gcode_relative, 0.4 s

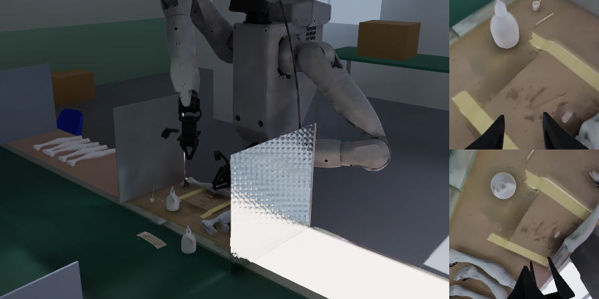R 432 -51 204, -2 -6 -100, -87 -50 5, 0. L 351 8 75, 54 -54 -65, -72 -69 -4, 35. Camera 1650 1199 868, -71 -62 -34, -66 75 0

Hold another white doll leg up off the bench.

T2 G91 G1 X13.4 Y26.5 Z4.9 A-1.4 B0.5 C8.6 S36.4
